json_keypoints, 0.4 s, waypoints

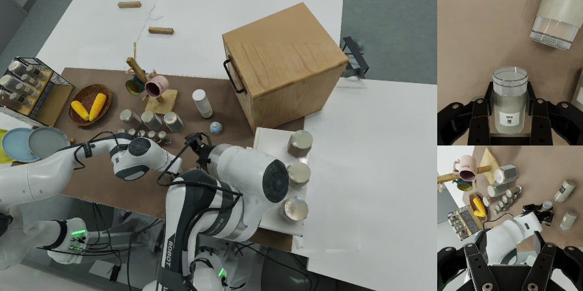R 412 -353 361, 28 70 -66, -53 -45 -71, 68. L 398 -162 21, -1 2 -100, -78 -62 0, 40. Camera 246 -572 936, 31 23 -92, 20 -96 -17
{"right": {"points": [378.8, -437.7, 439.4, 435.6, -333.4, 392.1, 388.8, -373.3, 329.4]}, "left": {"points": [398.9, -164.2, 140.6, 374.5, -180.9, 20.5, 421.4, -143.6, 20.7]}}

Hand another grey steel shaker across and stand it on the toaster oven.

{"right": {"points": [383.5, -425.6, 431.0, 440.6, -321.0, 384.6, 393.6, -360.7, 321.2]}, "left": {"points": [403.3, -168.8, 173.7, 395.0, -175.2, 53.7, 410.8, -162.6, 53.6]}}
